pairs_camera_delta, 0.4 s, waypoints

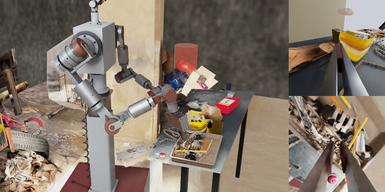R 223 235 1753, 34 88 33, 41 17 -90, 11. L 303 84 2130, 62 46 -64, -77 22 -59, 0. Base. Camera 908, 0 -94 -34

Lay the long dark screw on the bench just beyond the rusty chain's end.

R: position x=-43 y=+30 z=-22 rotation rx=+6.3 ry=+9.6 rz=+2.6 grip=-2 | L: position x=+0 y=+0 z=+0 rotation rx=+0.0 ry=+0.1 rz=+0.1 | base forward=+0 left=+0 turn_left=-0.1
